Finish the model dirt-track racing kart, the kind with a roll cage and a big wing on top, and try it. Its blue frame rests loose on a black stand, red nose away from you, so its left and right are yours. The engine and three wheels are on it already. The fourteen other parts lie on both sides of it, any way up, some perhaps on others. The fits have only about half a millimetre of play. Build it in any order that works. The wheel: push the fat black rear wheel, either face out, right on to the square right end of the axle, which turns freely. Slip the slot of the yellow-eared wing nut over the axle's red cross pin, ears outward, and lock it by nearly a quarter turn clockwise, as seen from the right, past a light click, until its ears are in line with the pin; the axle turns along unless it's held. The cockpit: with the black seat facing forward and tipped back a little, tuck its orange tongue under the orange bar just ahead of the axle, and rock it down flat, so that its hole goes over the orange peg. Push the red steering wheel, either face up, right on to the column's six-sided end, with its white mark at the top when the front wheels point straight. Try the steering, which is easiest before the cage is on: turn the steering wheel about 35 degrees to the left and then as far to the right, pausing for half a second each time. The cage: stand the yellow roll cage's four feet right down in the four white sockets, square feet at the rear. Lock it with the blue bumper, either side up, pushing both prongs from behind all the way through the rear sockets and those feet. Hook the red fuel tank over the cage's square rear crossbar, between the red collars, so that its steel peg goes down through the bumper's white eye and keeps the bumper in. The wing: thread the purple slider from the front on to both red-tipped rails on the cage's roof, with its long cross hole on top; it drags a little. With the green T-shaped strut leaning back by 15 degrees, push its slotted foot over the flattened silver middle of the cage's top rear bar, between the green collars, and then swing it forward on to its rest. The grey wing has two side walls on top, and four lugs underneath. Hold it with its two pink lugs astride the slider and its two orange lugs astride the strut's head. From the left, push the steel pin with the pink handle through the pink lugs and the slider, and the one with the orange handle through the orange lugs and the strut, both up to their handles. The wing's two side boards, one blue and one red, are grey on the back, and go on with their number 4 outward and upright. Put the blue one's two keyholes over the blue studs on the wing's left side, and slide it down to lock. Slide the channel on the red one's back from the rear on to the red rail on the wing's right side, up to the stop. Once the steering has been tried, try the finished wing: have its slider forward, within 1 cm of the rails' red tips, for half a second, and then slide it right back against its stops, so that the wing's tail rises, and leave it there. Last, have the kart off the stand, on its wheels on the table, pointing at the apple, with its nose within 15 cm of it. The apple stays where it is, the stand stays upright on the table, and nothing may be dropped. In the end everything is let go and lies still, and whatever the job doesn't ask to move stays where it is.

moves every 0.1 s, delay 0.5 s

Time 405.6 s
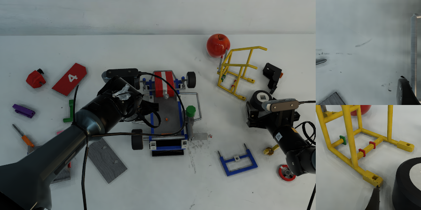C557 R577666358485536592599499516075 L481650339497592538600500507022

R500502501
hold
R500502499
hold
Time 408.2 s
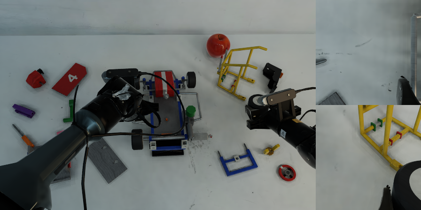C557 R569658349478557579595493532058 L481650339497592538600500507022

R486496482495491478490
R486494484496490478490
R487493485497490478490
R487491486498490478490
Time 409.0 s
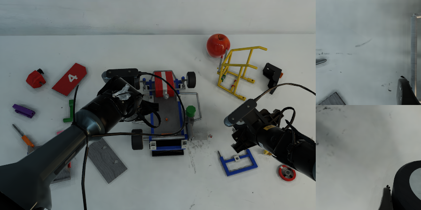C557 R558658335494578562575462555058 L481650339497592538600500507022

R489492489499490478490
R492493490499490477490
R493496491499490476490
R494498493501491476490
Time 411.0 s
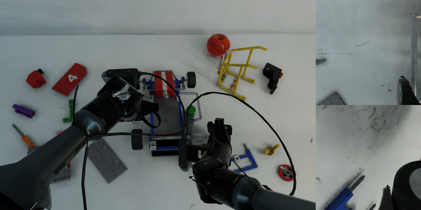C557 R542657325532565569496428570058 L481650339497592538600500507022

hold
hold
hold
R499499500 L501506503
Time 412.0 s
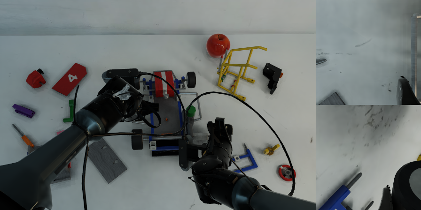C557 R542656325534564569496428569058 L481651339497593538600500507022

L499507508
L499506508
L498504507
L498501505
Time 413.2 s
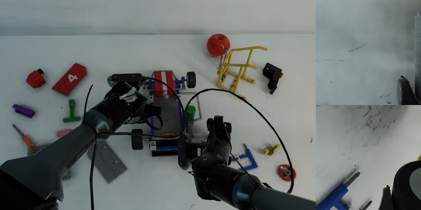C557 R542655326533566567495430571058 L482657341498593537600500505022

L499500500500500500478
L499501500500500500478
L500501500500500500492
L501501499500500500495
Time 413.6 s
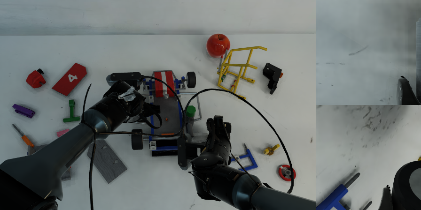C557 R541655326533566568495430571058 L482657342498593538600500506022

L502500499500500500495
L501500499500500500495
hold
R499499500
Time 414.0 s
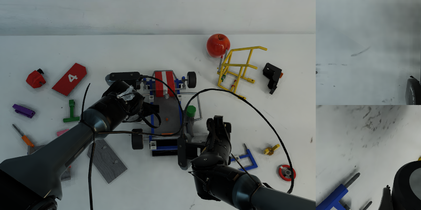C557 R541655326533566568495430571058 L481657342498593538600500506006

hold
R498500500
R498500499
R498500499
R496501499
R495501499
R494501499
R493502498
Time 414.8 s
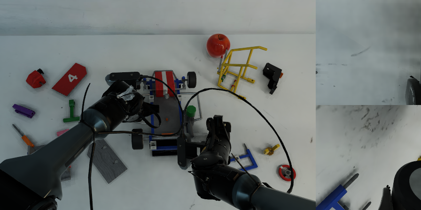C557 R541655326533566568495430571058 L481657342498593538600500506006

R492502498
R493503498
R494503498
R494503498
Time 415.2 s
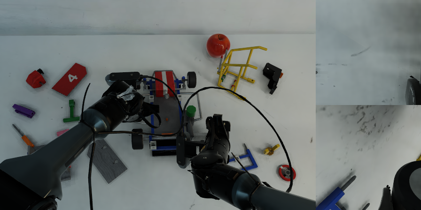C557 R540654326532566568497429571058 L481657342498593538600500506006

R491503498
R490503498
R487503498
R484503498
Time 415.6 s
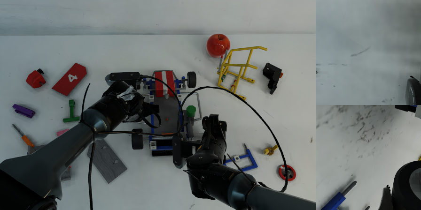C557 R538654326532566568497429571058 L481657342498593538600500506006

R483503498
R480503498
R478503498500497502490
R477503499500497502490
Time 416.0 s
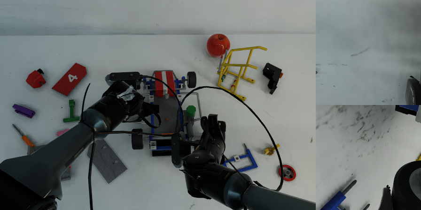C557 R538654326535566567497429571058 L481657342498593538600500506006

R474503499500496503490
R471503499500495503490
R470503499500494504490
R468503499500493504490
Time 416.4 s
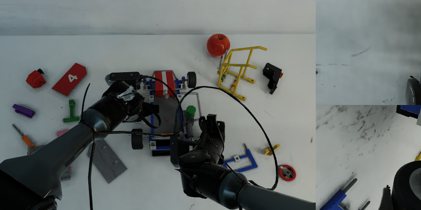C557 R538654326538565566497430571058 L481657342498592538600500506006

R468503500501492505490
R500500500500500500490
L502500499
R497500500 L502500499
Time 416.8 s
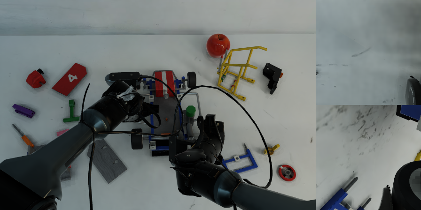C557 R538654325542564564498430571058 L481657342498592538600500506006

R495501500 L502500499
R495501500501497501490 L502500499
R496502500503496502490
R496502500504496503490
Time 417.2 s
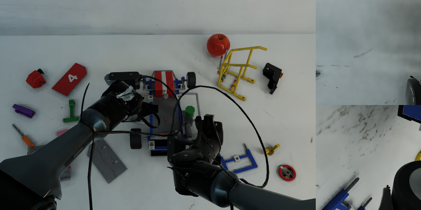C557 R537654325543564564498430572058 L480657342497592538600501506006

R497502500505495503490
R498502500505495502490
R498503500505495502490
R497503500505495502490
R498503500505495502490
R498503499503496501490
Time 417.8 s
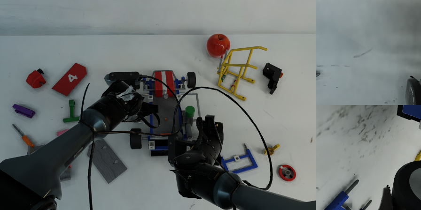C557 R537654325540564566499429570058 L480657342497592538600501506006

R498503499
R498503499
R498503499
R498503499
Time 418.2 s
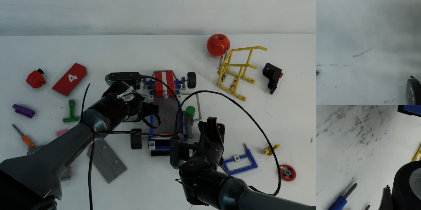C557 R538654325535561571498425566058 L481657342497592538600501506006

R498503499
R498503499
R498503499
R498503499
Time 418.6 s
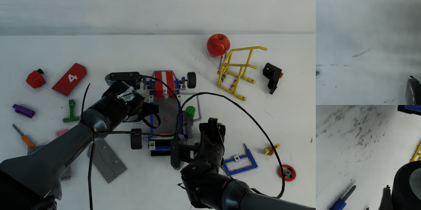C557 R538654325533560573498424564058 L481657342497592538600501506006

R498503499
R499502499
R499502499
hold
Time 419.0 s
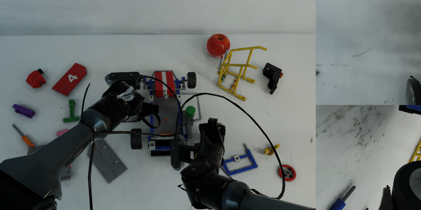C557 R537654325533560573497423564058 L481657342497592538600501506006

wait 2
R502499501
R502499501
R499499501502501500490
R496500500503501500490
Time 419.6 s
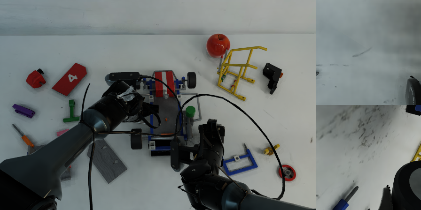C557 R537655325532560573497424564058 L481657342497592538600500506006

R495500500504501500490
R492500500
R489500500
R487500500
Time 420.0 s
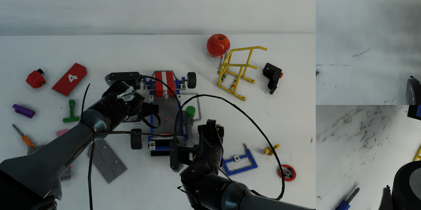C557 R537655325532560573497424564058 L481657342497592538600500506006

R485501500
R483500500
R481500500500497502490
R478500500499496503490
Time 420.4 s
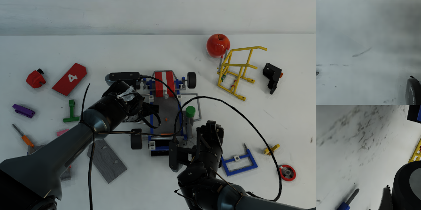C557 R537655325534557574498421562058 L481657342497592538600500506006

R475500500499495503490
R479500500499496502490
R489501500
R492501500
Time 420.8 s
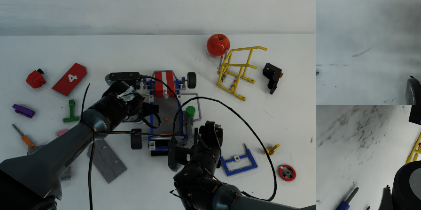C557 R537655325538556574497421561058 L481657342497592538600500506006

R492500500
R492500500
R493500500
R493501500
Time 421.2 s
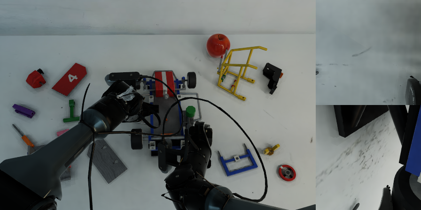C557 R530655325532557576497421561058 L481657342498592538600500506006

R491500500
R490500500
R490500500
R491500500
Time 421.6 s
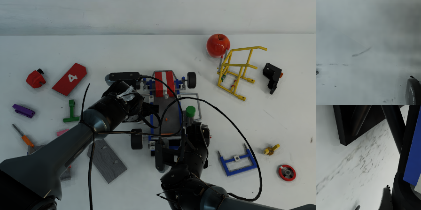C557 R528655325533557575497421561058 L481657342498592538600500506006

R491500500
R491500500
R491500500
R491500500
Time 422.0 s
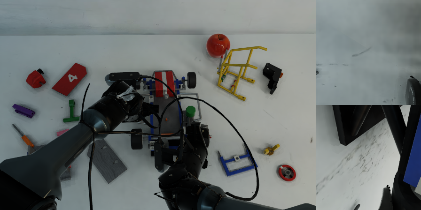C557 R528655324535556575497421561058 L481657342498592538600500506006

R491500500
R491500500
R491500500
R491500500
R493500500
R495501500500498501490
R495501500500498501514 L500500500500500500517
R495501500500498501510 L500500500500500500517
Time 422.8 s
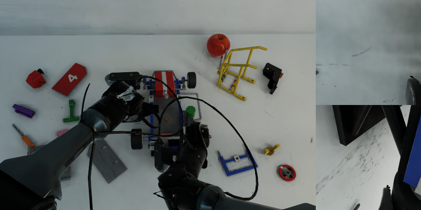C557 R528655324536556575497421561058 L481657342498592538600500506006

R495501500500498501508 L499500500500500500511
R502498501 L493500503
R503498501 L493500503
R503498501 L493500503
R503498500 L495500502
R503498500 L495500502
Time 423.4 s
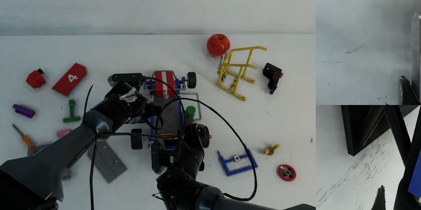C557 R526656324532558575496422562067 L483657341499593538600500505021

R503499500 L496500502
R503499500 L498499501
R502499500
R502499500
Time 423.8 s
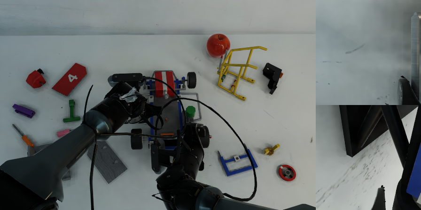C557 R526656324532557575496421562067 L483657341499593538600500505021

R502499500
hold
hold
hold
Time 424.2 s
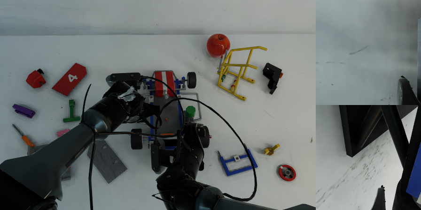C557 R526656324532557575496421562067 L482657342498593538600500506022

R496493492
R493487483
R494475480497502502500 L500493497
R497467479494504504500 L499486494
R500466483493505505500 L499484493
R511469487489507508500 L499474488498505503500
R521474491485508511500 L502467483497510506500
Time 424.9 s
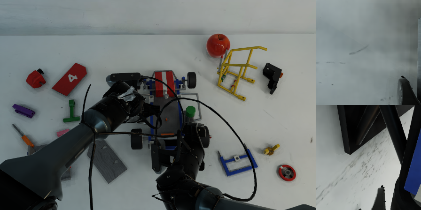C557 R526654324533557576496421561067 L482657342498593538600500506022

R528482492482509513500 L506467482496516507500
R532488492481509515500 L509471484497519508500
R530495491482509516500 L509479486496521508500
R527499490483508518500 L507484487496522508500
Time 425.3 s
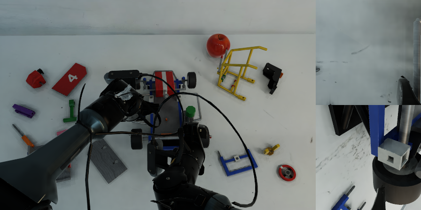C557 R525644318533561572502423564067 L481653341498592539600500505022

R523502491486507520500 L506487487496522508505
R521503491487507521500 L506489487496522507505
R518506492489507522500 L506491487496523507511
R516506493491507523500 L505492487496523507509
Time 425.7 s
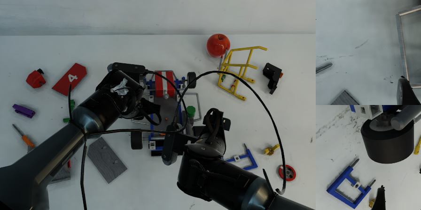C557 R535637315532577555520438576067 L482644337497593536599508488022

R514506495493508524500 L504494487496523507512
R512506497495508524500 L504495487496523507508
R512506500498509524500 L504496488496523506511
R512506503500510524500 L504498487496523506508
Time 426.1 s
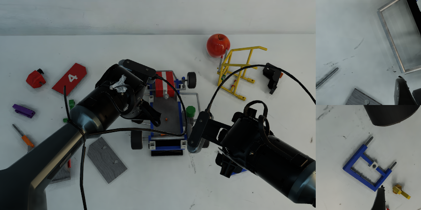C557 R545637312521590537541457581067 L483641333497595533592516463028

R514506507503512524500 L504499487496523506511
R516505510505513523500 L503501486496523506507
R521508514508515520495 L503503485496523506510
R525510516509517518495 L503504485495523506508
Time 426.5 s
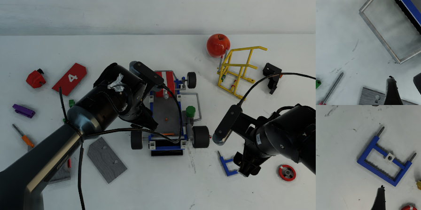C557 R553640309503597526558478578067 L484640330497596529577520440044

R530514517510517514500 L503505486495521506510
R533517516510516510500 L503505487496519505506
R533518515510514507500 L502505488496516504500
R530520512507512503500 L503506489496515503500
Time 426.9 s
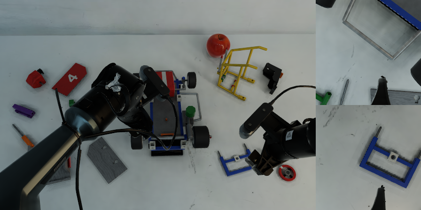C557 R559643309483595526573495568066 L484639328499596527558523422058

R526520509505510501500 L504506490497513503500
R523518506504508499500 L504506491497512502500
R520516505503506499500 L504505492497510502500
R516513505503505499500 L504504494498508501500
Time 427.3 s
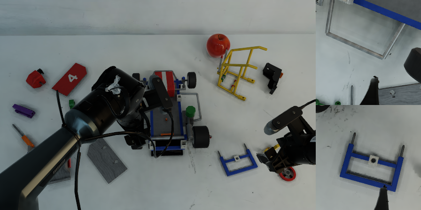C557 R570649313474589538586503552063 L484641324498597523534523409069

R511508505502504499500 L505506494498507501500
R507504505502503499500 L505509494498507501500
R505502504 L506510494498508501500
R505502503 L507511495498508501500
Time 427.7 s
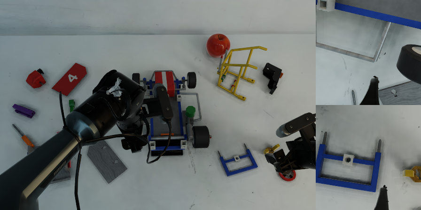C557 R576655314476588542589503545063 L484643323498598521523521405069

R505502503 L507511495497507501500
R505502503 L507512495497507501500
R504502503 L506512495497505500500
R502501502 L505509495498503500500
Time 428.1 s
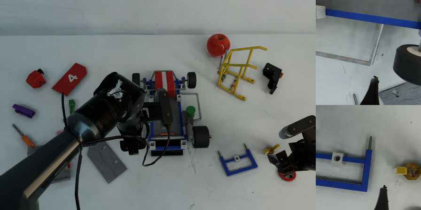C557 R578657314477587544590502543063 L485644322498598520515520403069

L504507496
L504505497
L504504497
L504504497
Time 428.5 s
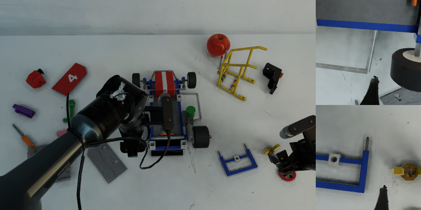C557 R579657314478587545591501542063 L485646321498598519507519402069

L503504497
L502503498
L501502499
hold
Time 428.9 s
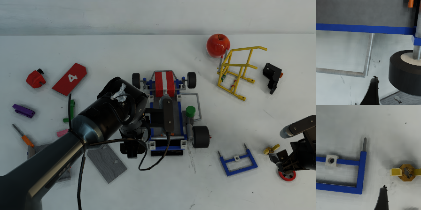C557 R579657315479587545591501541063 L486647321498598519505519402069

hold
hold
hold
R498509505
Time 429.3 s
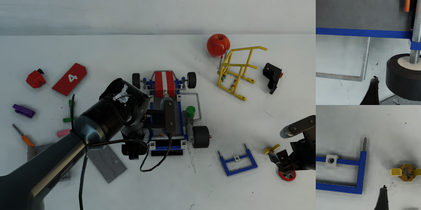C557 R579657315479587545591501541063 L486648320499598518505518402069

R496516509
R496516510501499500500
R495514509
R494511508
R494510507
R495508506
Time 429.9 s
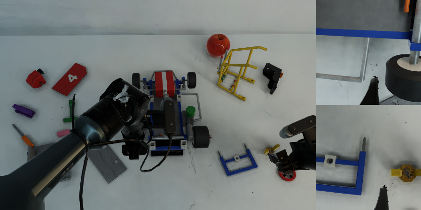C557 R580659315479587545591501541063 L487648320499598518505518402069

R496506506
R496505506
R495505507
R495505507
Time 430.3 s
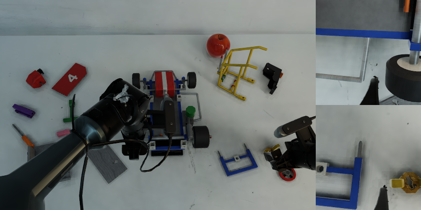C557 R579664318479587545591501541063 L487648320499598518505518402069

R496502507
R497499506
R497497505
R497497504
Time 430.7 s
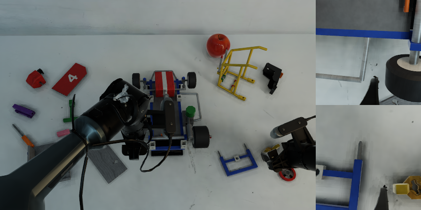C557 R578667319479587545591501541063 L487648320499598518505518402069

R497497504
R498498503
R499498501
hold
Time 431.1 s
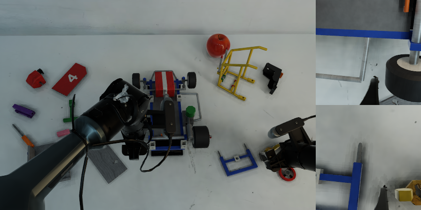C557 R578669320479587545591501540063 L487648320499598518505518402069

hold
R499500500501500500460
R499499500501500500460
R499500499501500500460
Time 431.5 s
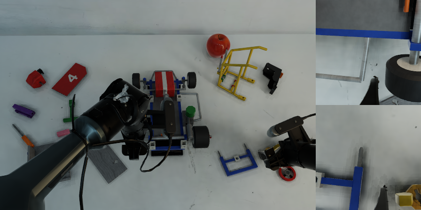C557 R577668321479587545591501541063 L487648320499598518505518402069

R500500498500501500460
R500500498500501500460
R500500499500501500460
hold
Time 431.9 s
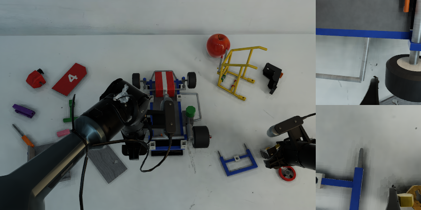C557 R577668321479586546591501541047 L487648320499598518505518402069

R499489499
R499479500500500501490
R493475499497504507490
R488475498493507513490
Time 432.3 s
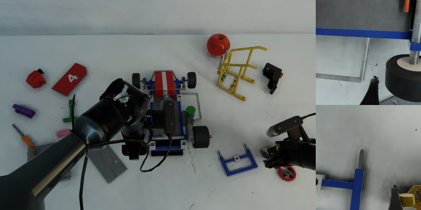C557 R577668321479586546591500541045 L487648320499598518505518402069

R483482497490510517490
R483488496489512518490
R484493496489512518490
R484494497489512518490
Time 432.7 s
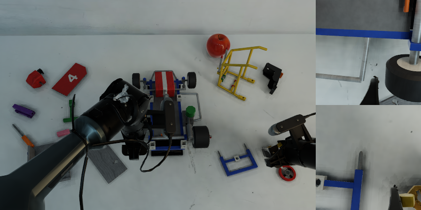C557 R577665321479586547592501539045 L487648320499598518505518402069

R483494499489512519490
R483496500488513520490
R483496500487513520490
R482496501486513520490
